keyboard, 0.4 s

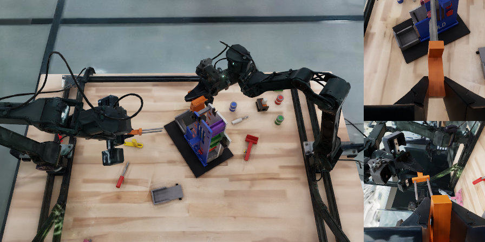R 13 808 463, -87 1 -50, -4 100 8, 12. L -161 791 337, 56 80 24, 14 19 -97, 13. Camera 1041, -1 90 43, 100 1 0

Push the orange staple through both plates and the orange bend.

R> a8 r20 w6 i3 q1 j3 x12 L> d19 r4 s9 k2 q6 l2 x13
